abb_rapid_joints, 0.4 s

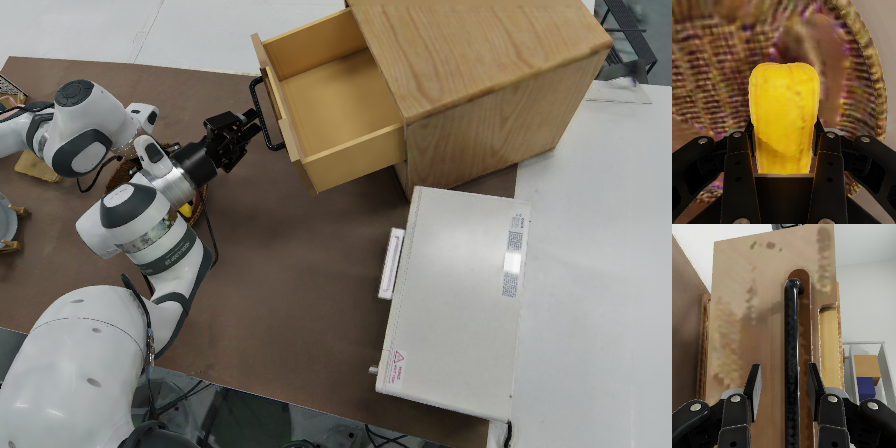R joints 20 3 9 -122 -97 122 39, 650 -215 272, 84 -49 -21, 12 -21 97, 38. L joints -21 30 -8 -94 3 124 -67, 620 87 29, 0 -1 -100, 64 -77 1, 46. Camera 250 -583 925, 32 24 -92, 21 -96 -18
T_ROB_R: MoveAbsJ [19.7,2.8,8.7,-122.3,-96.6,122.2,39.3], vmax, fine, tool0;
T_ROB_R: g_MoveTo 38.3;
T_ROB_L: MoveAbsJ [-20.7,30.2,-8.4,-93.6,3.3,124.2,-67.2], vmax, fine, tool0;
T_ROB_L: g_MoveTo 45.6;

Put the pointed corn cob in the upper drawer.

T_ROB_R: MoveAbsJ [20.0,3.5,9.0,-121.6,-94.7,121.4,38.9], vmax, fine, tool0;
T_ROB_R: g_MoveTo 48.5;
T_ROB_L: MoveAbsJ [-21.0,30.2,-8.2,-93.6,3.7,124.2,-67.2], vmax, fine, tool0;
T_ROB_L: g_MoveTo 5.9;
